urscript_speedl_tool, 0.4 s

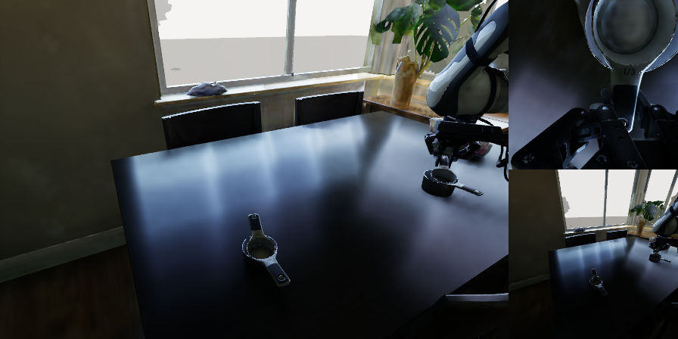R 574 374 770, 11 97 20, -90 2 43, 26. Camera 439, 0 46 89, 100 0 0

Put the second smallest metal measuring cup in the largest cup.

speedl(in_tool([0.002, 0.000, 0.009, 0.00, 0.00, 0.00]), a=5)
rq_move(236)
